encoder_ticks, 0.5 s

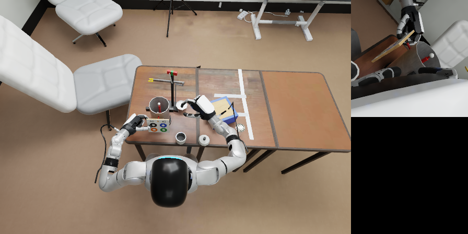R joints -29 -57 57 27 3 -53 -21, 351 -47 203, -7 91 -40, 67 34 66, 28, tips -20 114 169, -21 154 174, -20 111 95, -39 113 88, -57 125 83. L joints 22 49 4 -22 -19 23 -25, 302 129 118, 4 -95 -32, 98 9 -15, 7, tips 5 125 165, 4 143 167, 13 112 98, 34 115 95, 53 125 92. Camera -173 -20 1067, 49 1 -87, 4 -100 0
1722,1395,2695,2358,2087,1449,1804,28,-20,114,169,-21,154,174,-20,111,95,-39,113,88,-57,125,83,2302,2608,2090,1792,1828,2307,1759,7,5,125,165,4,143,167,13,112,98,34,115,95,53,125,92

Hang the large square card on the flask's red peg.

1781,1428,2736,2265,2297,1599,1842,35,-20,115,169,-21,153,173,-20,111,95,-39,113,88,-57,125,83,2302,2608,2090,1792,1829,2307,1759,0,5,125,165,4,144,167,13,112,98,34,115,95,53,125,92
